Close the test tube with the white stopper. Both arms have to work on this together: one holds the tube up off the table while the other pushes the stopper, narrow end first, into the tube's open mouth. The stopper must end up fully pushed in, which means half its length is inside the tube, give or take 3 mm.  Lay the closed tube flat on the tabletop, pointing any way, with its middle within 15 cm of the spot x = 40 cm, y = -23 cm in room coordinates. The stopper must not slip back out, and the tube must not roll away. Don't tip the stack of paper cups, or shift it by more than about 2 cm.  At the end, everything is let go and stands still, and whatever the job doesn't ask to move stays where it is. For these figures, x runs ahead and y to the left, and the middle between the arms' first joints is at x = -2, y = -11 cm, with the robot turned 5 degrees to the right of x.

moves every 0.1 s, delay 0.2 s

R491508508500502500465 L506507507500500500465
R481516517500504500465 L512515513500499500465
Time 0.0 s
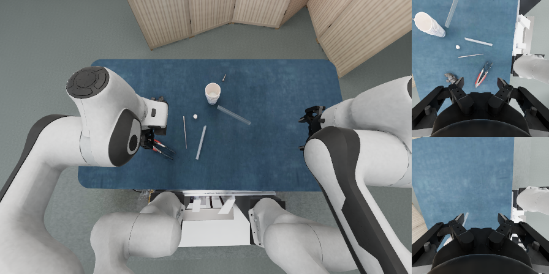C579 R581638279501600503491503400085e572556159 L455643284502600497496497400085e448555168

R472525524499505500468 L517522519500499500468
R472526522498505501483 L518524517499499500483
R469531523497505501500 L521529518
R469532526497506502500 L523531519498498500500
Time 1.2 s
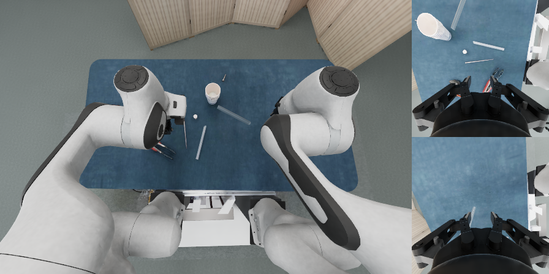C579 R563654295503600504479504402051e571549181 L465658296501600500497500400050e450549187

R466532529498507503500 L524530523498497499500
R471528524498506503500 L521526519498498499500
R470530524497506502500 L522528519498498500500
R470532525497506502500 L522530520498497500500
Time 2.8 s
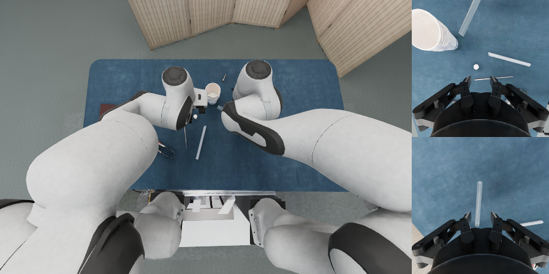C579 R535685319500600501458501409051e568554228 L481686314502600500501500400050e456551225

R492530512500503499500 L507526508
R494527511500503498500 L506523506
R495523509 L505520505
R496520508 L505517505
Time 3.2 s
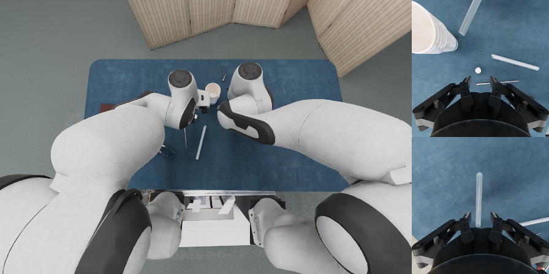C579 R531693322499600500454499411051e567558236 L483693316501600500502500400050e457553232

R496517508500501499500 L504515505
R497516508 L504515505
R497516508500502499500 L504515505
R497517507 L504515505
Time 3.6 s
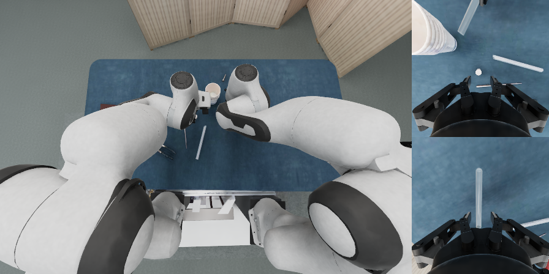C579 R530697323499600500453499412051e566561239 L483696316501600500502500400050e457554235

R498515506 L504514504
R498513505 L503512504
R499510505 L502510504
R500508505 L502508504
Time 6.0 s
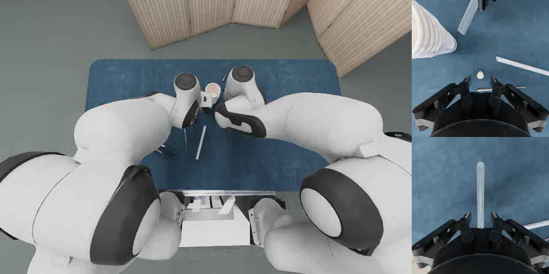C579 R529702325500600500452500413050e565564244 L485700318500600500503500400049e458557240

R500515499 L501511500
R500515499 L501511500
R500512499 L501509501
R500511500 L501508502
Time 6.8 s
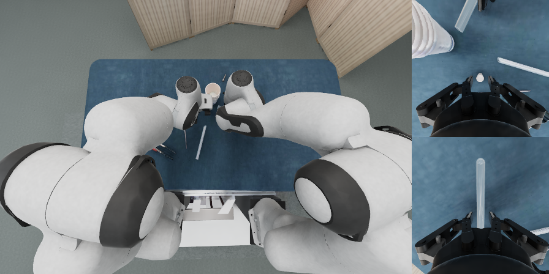C579 R530708325500600500452500413042e565566247 L485705318500600500504500400041e459559244

R499506501 L501504501
R499503501 L500502501
R499502502
hold
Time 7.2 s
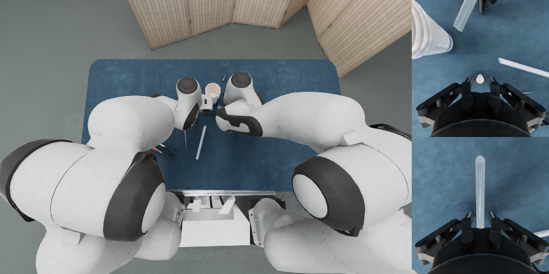C579 R530710324500600500452500412042e564567248 L485707318500600500504500400041e459559245

hold
hold
hold
hold
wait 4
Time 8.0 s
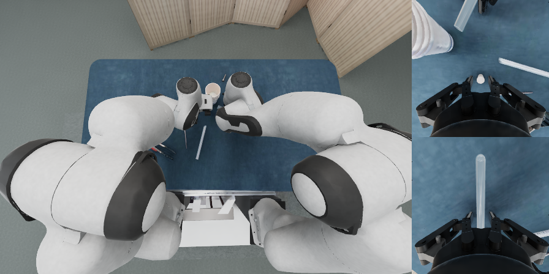C579 R529711325500600500452500413042e564568249 L485707318500600500504500400041e459560245

hold
R500499499500500500460 L500500500500501500460
R500499499500500500460 L500500500500501500460
R501499499500500500461 L500500500500500500462
R501499499500500500476 L500500500500500500477
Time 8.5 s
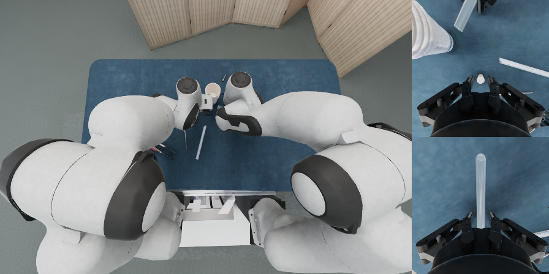C579 R529711325500600500452500413031e564568249 L485707318500600500503500400031e459560245

R501499499500500500480 L500500500500500500481
R501499499500500500480 L500500500500500500481
R500499499500500500480 L500500500500500500481
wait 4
R499484497501497504490 L500482499500500496490
R497468495502494508490 L501463498500500493490
R495458490503490514490 L501446494500500486490
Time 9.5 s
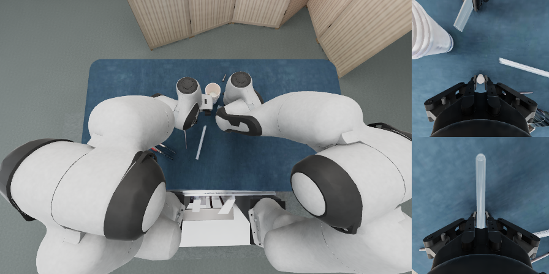C579 R529711325500600500452500413021e565568248 L485707318500600500503500400019e459559244

R496453484504488519490 L499433489500502481490
R498454478505486522490 L496427482501502479490
R500458474505485522490 L494428475501503478490
R499464472506486521490 L495434468502503479490
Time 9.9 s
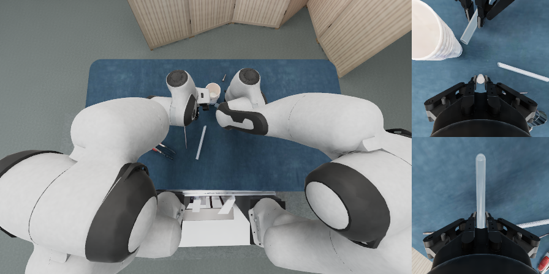C579 R525702326486599502460497408021e569564245 L488697320514599500505499400019e457556238

R498468472506486520490 L497439466502503479490
R498476476505489515490 L499454469502502484490
R497478475505489514490 L500456469502502484490
R494478473504489515490 L502456468502502482490
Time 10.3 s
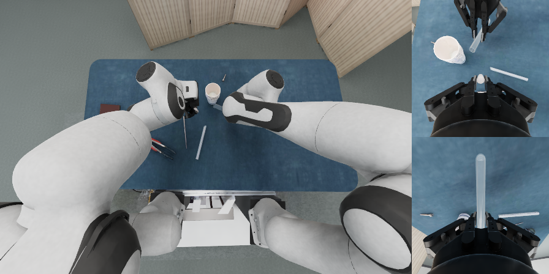C579 R523692321463593504474494404021e576558237 L487679317535594501505499400019e454550223

R494481475503490513490 L503462471502502484490
R495479474503489514490 L503459469503502483490
R494479474504489515490 L506458468503502482490
R495481475504490514490 L507461469503502483490
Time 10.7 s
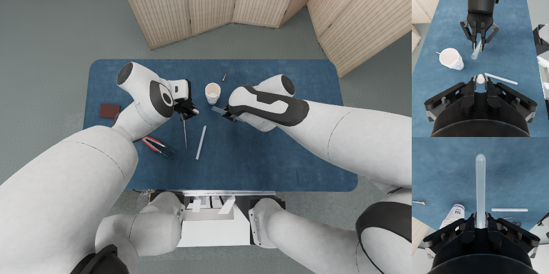C579 R521687316450586503485495401021e579556232 L487668312548588500505498400019e453548212

R495482475504490514490 L513469472504502483490
R494483475504491513490 L519476476504502484490
R493483477504491513490 L522483478504502484490
R495486480504493511490 L520487481504502487490
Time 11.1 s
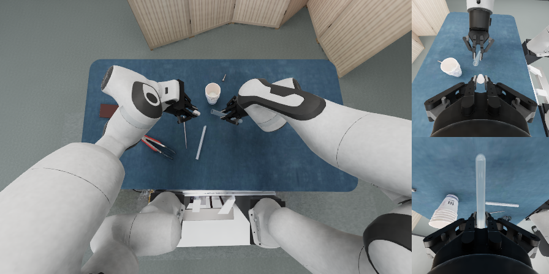C579 R518682311437578500496496400021e580554229 L489659307561579500505497400019e452547205

R498489485503496507490 L517493485504502490490
R499493489503498504490 L515495489504502493490
R500494491502499502490 L514497491504502495490
R499494491502499502490 L513499494504501496490
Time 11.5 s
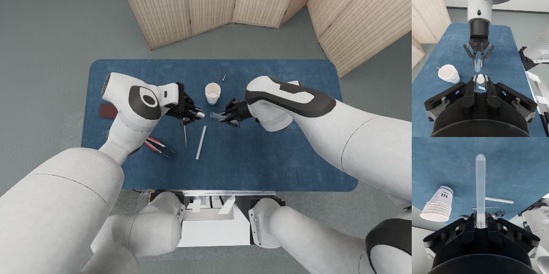C579 R517679308431572497502498400021e580554227 L494658304568574501505497400019e452547203

R500494492 L512499495504501496490
R500494492 L511502496504501496490
R500495492 L511504497504501497490
R501495492 L510504497504501497490
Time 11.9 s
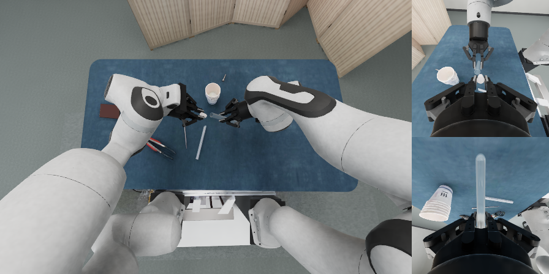C579 R517679308430572497503498400021e580554227 L496658304569573501504497400019e452547203

R501495492 L509503497504502497490
R501495492 L508502497504502497490
R500495492 L507501497503502497490
R500495492 L507500497503501497490
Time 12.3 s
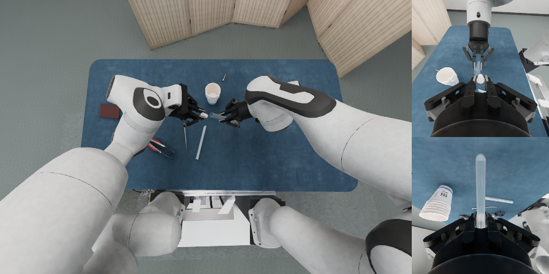C579 R517679308430572497503498400021e580554227 L497658304569572501504497400019e452547204

R501495493 L507500497503501497490
R501496494 L507500497504501497490
R501496495 L507500497504501497490
R500496495 L507500497504501497490
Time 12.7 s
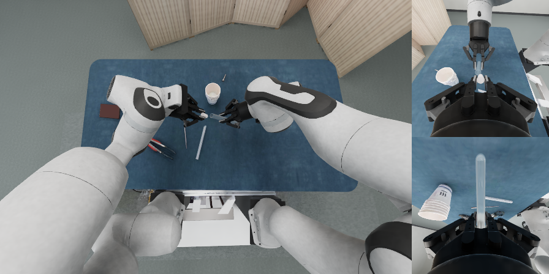C579 R517679307430571496504499400021e579553226 L497659304569572501504497400019e452547204

R500496496 L507500497503501497490
R500496496 L507500497503502497490
R500496496 L505501496503502498490
R500496496 L505500497503501498490
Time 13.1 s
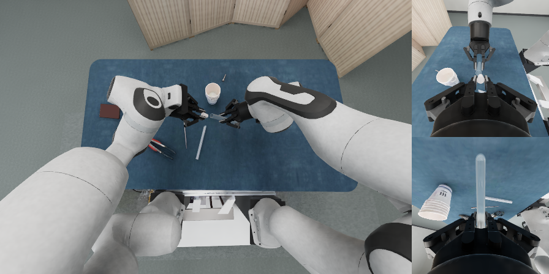C579 R517679307430572497504499400021e579553226 L497659304570572501505497400019e452547204

R500496496 L505500497503501498490
R501497496 L505500497503501498490
R501498497 L504500497503501499490
R501499498 L504500497
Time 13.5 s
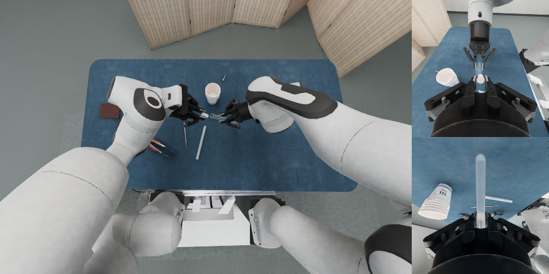C579 R517678306429571497504499400021e579553225 L497659304570572501504498400019e452547204

L504500497
L504500496
L504500496
L503500496
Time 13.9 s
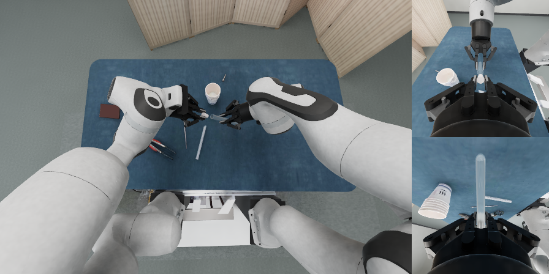C579 R517678305430571497504500400021e577552224 L497659304570572502504498400019e452547204

L503499497
L503498498
L502498498
L501498498
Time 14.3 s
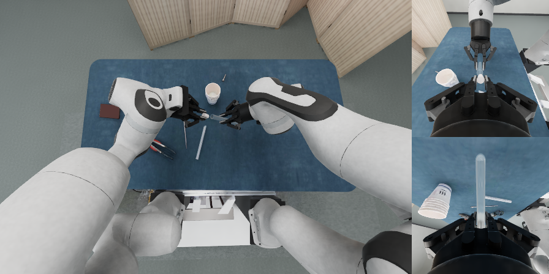C579 R517678305430571497504500400021e577552223 L498659304570571502504499400019e452547204

L500498498
L500498498
L500498498
L500498498
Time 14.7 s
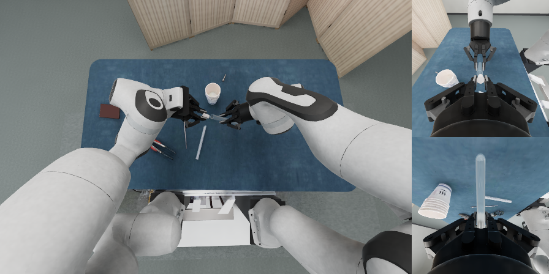C579 R517678305430571497504500400021e577552223 L498659304570571502503500400019e453547204

L500497499
L500497499
L502499500
R500500500 L505501501
L506503501
L507505501
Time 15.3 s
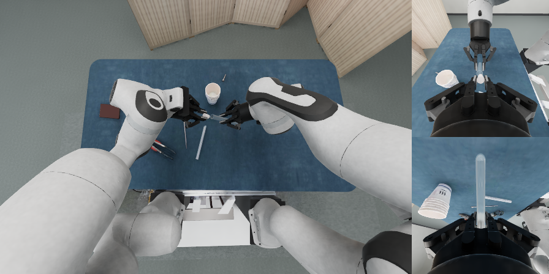C579 R517678305430571497504500400021e577552223 L499659304571571503503500400019e453547204

L507506502
L506506503
L505507503
L504507504
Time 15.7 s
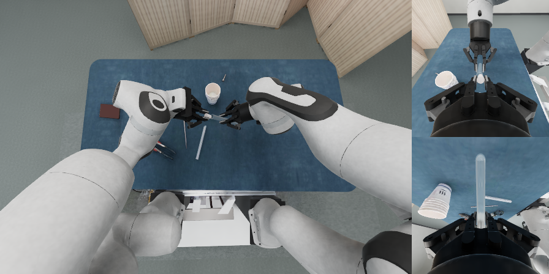C579 R517678305430571497503500400021e577552223 L501660304570571503504501400019e453547204

L503507504
L503506504
L502506504
L502506504
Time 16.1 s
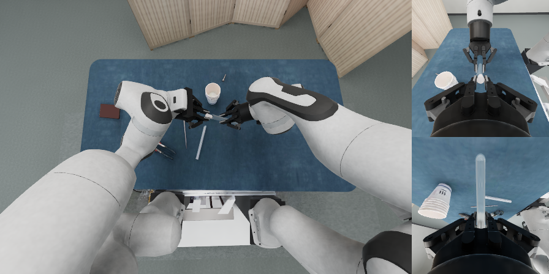C579 R517678305429571497504500400021e577552223 L501660303570571504504501400019e453547204

L502506504
L502506504
L502506504
L502506504
L502504504
L501501505
L501499505
L501497505
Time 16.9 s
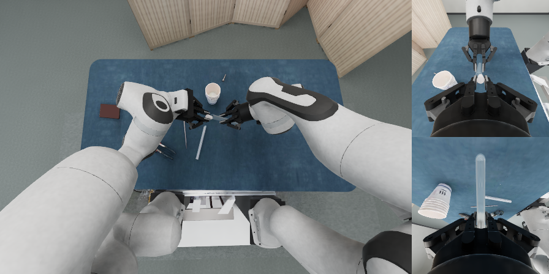C579 R517678305429571497504500400021e577552223 L502662303570571503504500400019e453547206

L501496505
L501496505
L501496505
L501496504
L501496504
L501497503
L500498503
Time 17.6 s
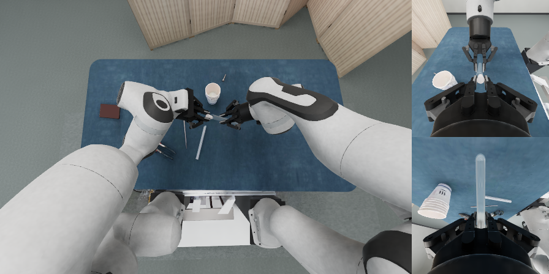C579 R517678305429571497504500400021e578552224 L502662304570571503503500400019e453547206

L500498502
L500498502
L500498502
L500498502
L500498502
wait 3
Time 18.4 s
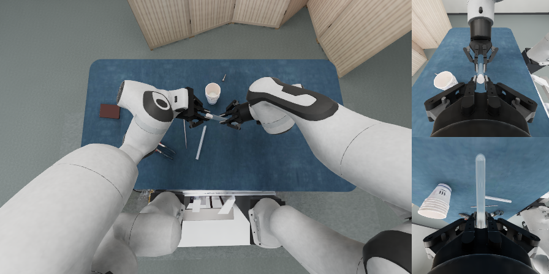C579 R517678305429571497503500400021e578552224 L502662304570571503503501400019e453547207

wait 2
L501501499
L502501499
L503502499
L504503499
L505503499
L505503500
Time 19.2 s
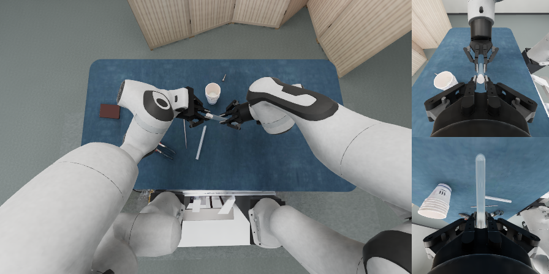C579 R517678305429571497503500400021e578552224 L502662305570571503503501400019e453547207

L504502500
L503501501
L502501501
L502501501
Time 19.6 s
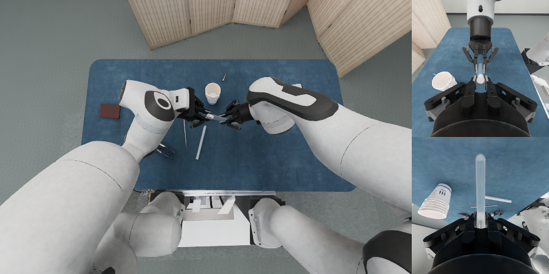C579 R517678305429571497503500400021e578552224 L503663304571571502503500400019e453548208

L502501501
L502501501
L502501501
L502501501
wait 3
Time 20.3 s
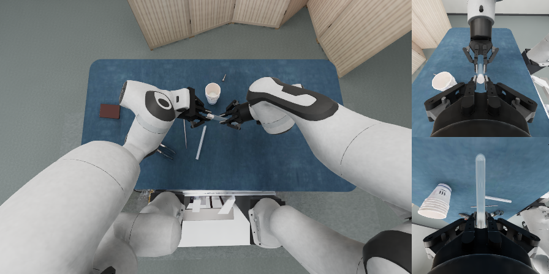C579 R517678305429571497503500400021e578552224 L503663304571571502504500400019e453548208

L502503500
L504505500
L504505499
L505506499
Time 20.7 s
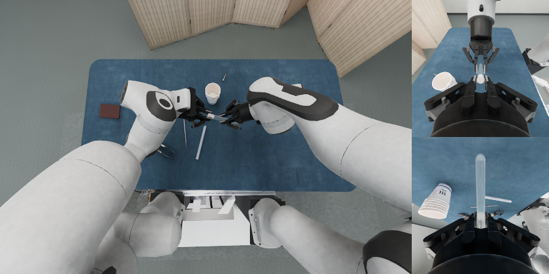C579 R517678305429571497503500400021e578552224 L504663305570571503504500400019e453548208

L506507499
L505506499
L504506499
R497499499 L503505499
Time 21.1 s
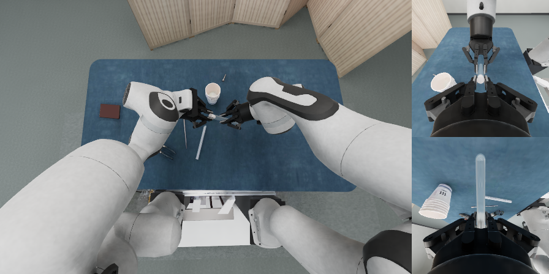C579 R518678306429571498503500400021e578552224 L505664305571571503504501400019e454548209

R497499499 L503505499
R497499499 L502504499
R497499499 L500502499
R497499499 L500502498
R497499499 L500502498
R497499499 L500502498
R497499499 L500502498
R497499499 L500502498
R497499499 L500502498
R497499499 L500502498
R497499499 L500502498
R497499499 L500502498
R497499499 L500502498
R497499499 L500502498
R497499499 L500502498
R497499499 L500502498
R497499499 L500501499499501500531
R497499499 L499499499499501500531
R497499499 L499499499499501500531
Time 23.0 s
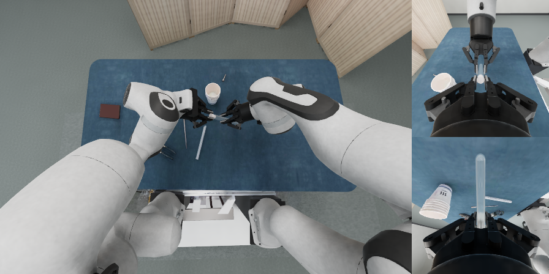C579 R518678306429571498503500400021e578552224 L505664305571571503504501400019e454548210

L498497500499501500520
R514508503500502492490 L486486500500501500508
R524514504500503486490 L475475500
R525516503500502483490 L470471499
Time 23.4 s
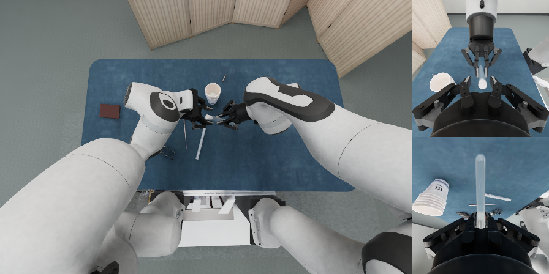C579 R514677305429570496506500400021e577552224 L505665305571571503504500400050e454548210

R525519501501501480490 L461464498
R526522499501501478490 L456460495
R525521498501501479490 L460462493
R525522498501501478490 L458463491
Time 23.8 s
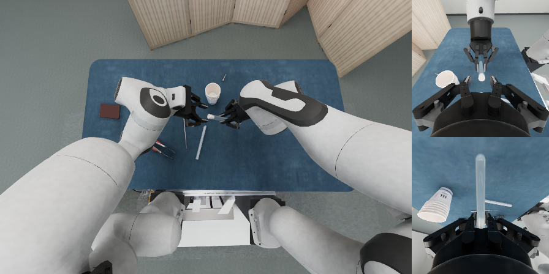C579 R518680306438579497504500400021e576552224 L499661306571571502501501400050e452548208

R525523498501500477490 L456465490
R524521499501501479490 L460469489498498501500
R522525500501501478490 L471476490498498501500
R521528501502501477490 L483482491498498501500
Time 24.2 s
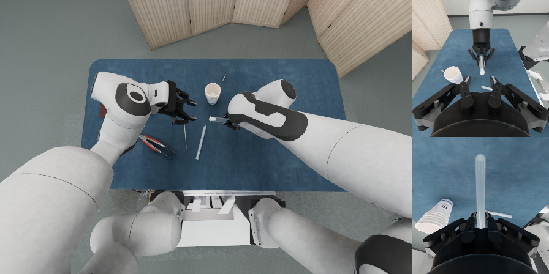C579 R522685306456590497504499400021e575552224 L487654306571570502501502400050e451547203

R520532501502501475490 L492486490497498501500
R516535501502500475490 L495488490497499501500
R513537501502500479490 L494488490498499501500
R509535503502500485490 L494488491
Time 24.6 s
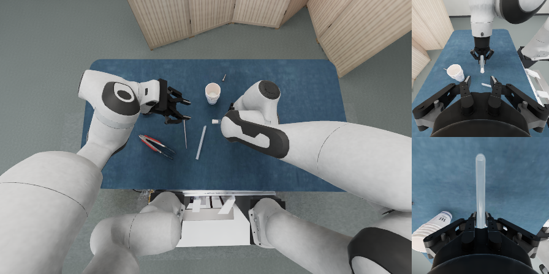C579 R526692305480598498504499400021e573554227 L483651306571570503502502400050e450547201

R508531506501501489490 L494488491
R509525509501501492490 L494488491
R509521510501500495490 L494488491
R508518510501500497490 L494488491
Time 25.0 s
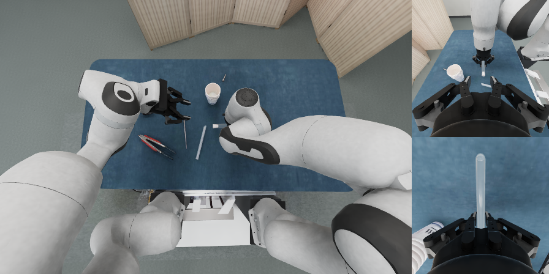C579 R527701303496600499503499400021e571557234 L483651306572570503502502400050e450547201

R507515509 L494489492
R507512508 L494491494
R506511508 L496495496
R506511507 L498500496
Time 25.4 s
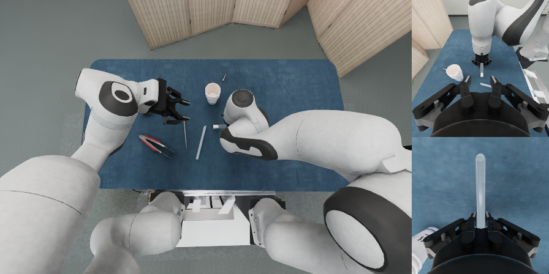C579 R528706304499600498503498400021e570559238 L483649305571570502502501400050e451547199

R506510507 L498503496
R506510507 L498504496
R506509507 L498504496
R506507507 L498504496
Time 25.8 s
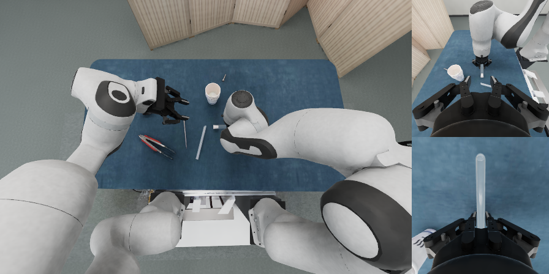C579 R528708304499600498503498400021e570560240 L482648305571571503503501400050e451547198

R506506507 L498504496
R506504507 L499503496
R506504507 L499502497
R506504507 L500501498
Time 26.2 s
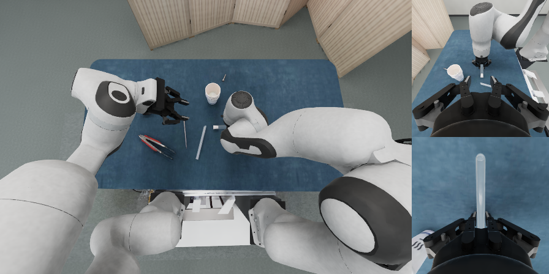C579 R528709304499600498503498400021e570561241 L482648304571571502503501400050e451547198

R506504507
R506504507
R506504507
R506503506
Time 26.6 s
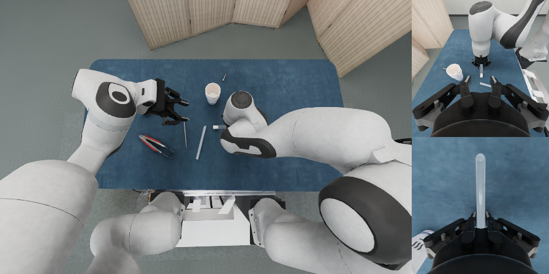C579 R528709304499600498503498400021e570561241 L482649304571571502503500400050e451547198

R504502504
R501501502
hold
hold
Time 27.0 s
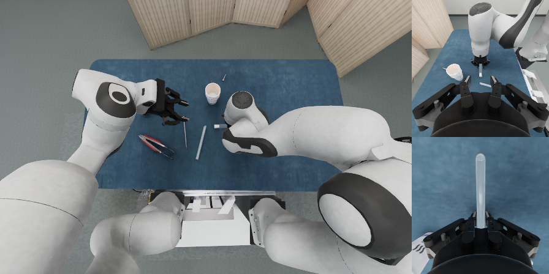C579 R530710306500600499503499400021e570562242 L482649304571571502503500400050e451547198

hold
hold
hold
hold
R501499500500500500528
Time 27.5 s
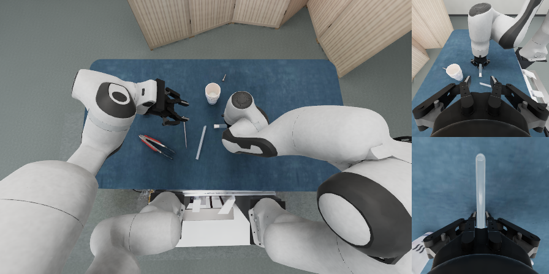C579 R529710306500600499503499400021e570562242 L482649304571571502503500400050e451547198

R501499500500500500528
R501499500500500500528
R501499499500500500518
R501498499500500500506
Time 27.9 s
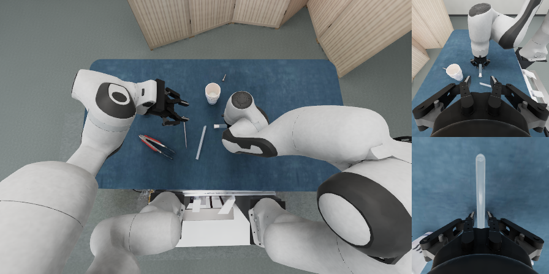C579 R529710306500600499503499400036e570562242 L482648304571571502503500400050e451547197

R501497499
R501484499
R501472499
R501452498
R503435496
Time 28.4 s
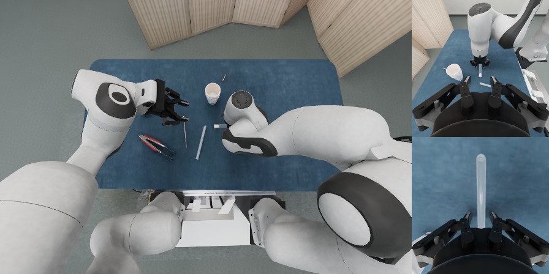C579 R529710307500600500503500400048e570561241 L482648304571571502503500400050e451547197

R506424494
R508419492
R508441489
R507464487
